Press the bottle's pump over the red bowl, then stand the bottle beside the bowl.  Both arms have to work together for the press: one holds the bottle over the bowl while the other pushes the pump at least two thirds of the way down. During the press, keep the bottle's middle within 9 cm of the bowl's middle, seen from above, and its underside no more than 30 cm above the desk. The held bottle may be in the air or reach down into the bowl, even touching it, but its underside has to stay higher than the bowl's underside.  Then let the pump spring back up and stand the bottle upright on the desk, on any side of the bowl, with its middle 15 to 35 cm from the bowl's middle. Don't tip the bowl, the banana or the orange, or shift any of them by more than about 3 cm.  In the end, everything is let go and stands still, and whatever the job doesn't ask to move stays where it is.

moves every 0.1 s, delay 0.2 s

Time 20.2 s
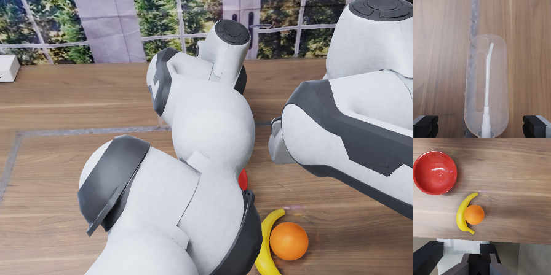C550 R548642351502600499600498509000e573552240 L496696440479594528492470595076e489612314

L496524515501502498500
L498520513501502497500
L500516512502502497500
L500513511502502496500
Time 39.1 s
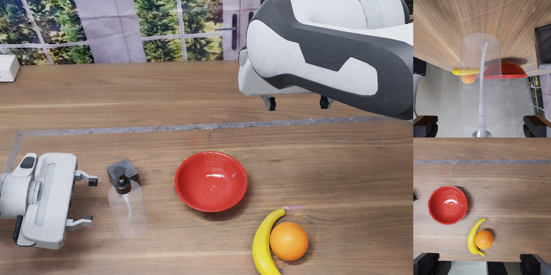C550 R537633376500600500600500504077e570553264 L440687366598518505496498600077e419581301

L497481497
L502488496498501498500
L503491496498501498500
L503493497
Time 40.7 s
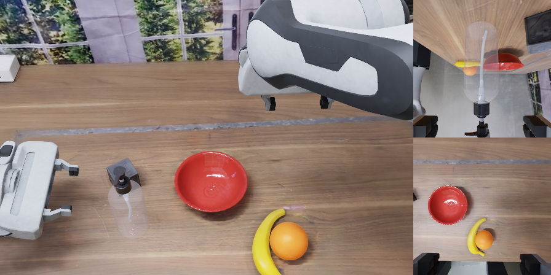C550 R537633376500600500600500504077e570553264 L436679366599517503497500600077e418578297

L501501498
hold
hold
hold
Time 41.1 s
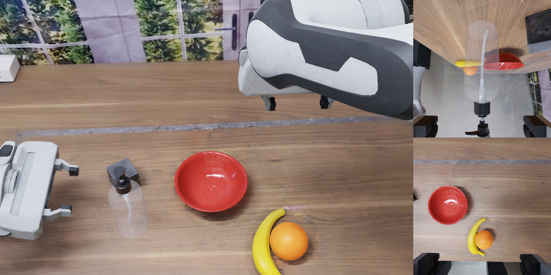C550 R537633376500600500600500504077e570553264 L436679366599517503497500600077e418578297

hold
hold
hold
hold
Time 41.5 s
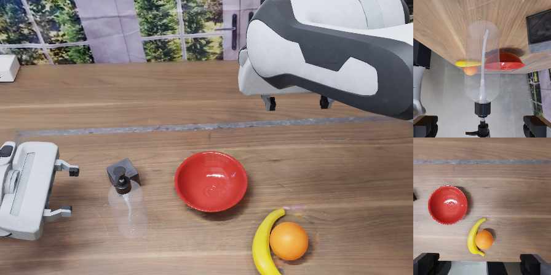C550 R537633376500600500600500504077e570553264 L437679366599517503497500600077e418578297

hold
hold
hold
hold
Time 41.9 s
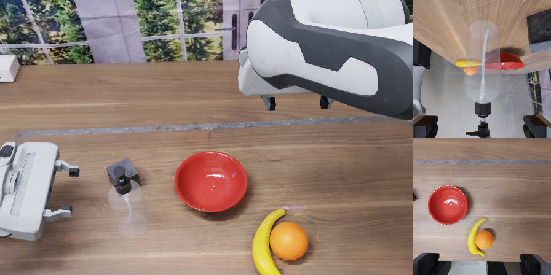C550 R537633376500600500600500504077e570553264 L437679366599516503497500600077e418578297

hold
hold
hold
hold
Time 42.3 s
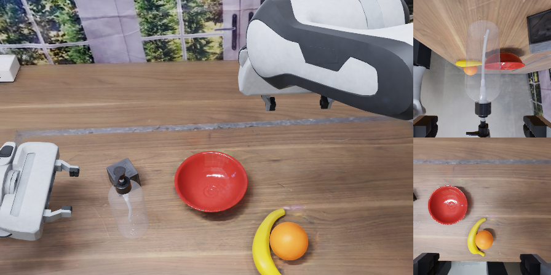C550 R537633376500600500600500504077e570553264 L437679366599516503497500600077e418578297

done
